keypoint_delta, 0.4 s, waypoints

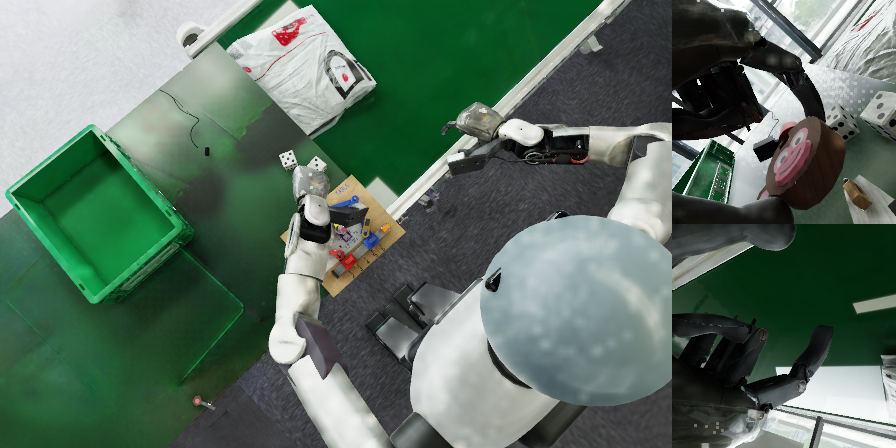R 304 1109 421, -25 97 1, -66 -18 73, 54, tips 96 90 104, 39 160 136, 15 103 70, -4 109 76, -20 105 68. L -59 1106 273, -32 95 2, -12 -2 -99, 52, tips 98 -98 97, 41 -158 135, 15 -102 70, -3 -112 70, -17 -107 70. Camera 1236, -1 98 18, 100 1 0

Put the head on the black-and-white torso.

R500500500503500497496498504t500501500i500500500 L505517499496497552486495457t500500500i500500500m500500500
